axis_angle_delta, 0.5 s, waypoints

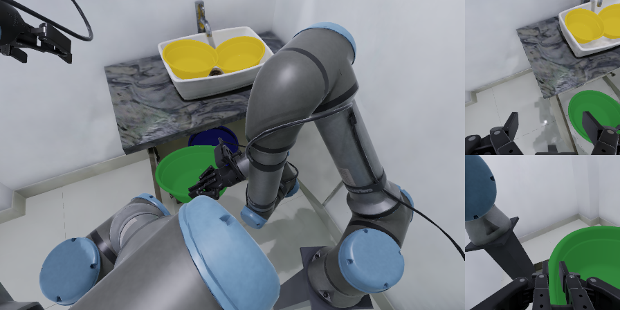R 252 97 845, -22 87 -45, 96 10 -28, 18. L 374 369 1237, 49 1 -87, 0 -100 -1, 88. Camera -108 4 1555, 58 -4 -82, -4 -100 3

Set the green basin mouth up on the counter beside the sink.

right position: -0.3 6.3 17.2; rotation: -0.17 -0.58 0.79 5.2; gripper: 0.0
